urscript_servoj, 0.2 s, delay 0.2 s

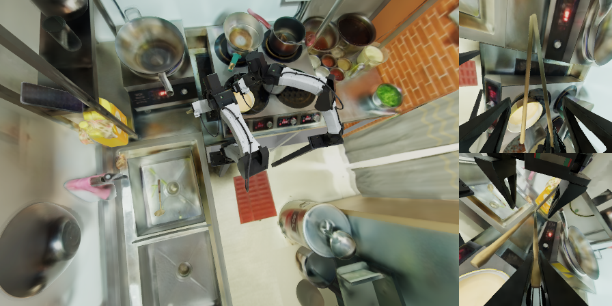R joints 54 137 124 -21 -37 -66, 294 273 532, -10 89 -45, 68 39 62, 8. L joints 15 58 56 -59 1 -90, 237 360 528, 47 11 -88, 85 22 48, 79. Camera -185 423 1288, 21 -13 -97, -19 -98 9
servoj([0.9364, 2.3837, 2.1556, -0.3700, -0.6471, -1.1540]) # right
rq_move(233) # right
servoj([0.2534, 1.0081, 0.9730, -1.0298, 0.0126, -1.5712]) # left
rq_move(50) # left

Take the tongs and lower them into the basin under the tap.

servoj([0.9352, 2.3832, 2.1506, -0.3738, -0.6451, -1.1550]) # right
rq_move(255) # right
servoj([0.2534, 1.0086, 0.9728, -1.0297, 0.0117, -1.5712]) # left
rq_move(48) # left
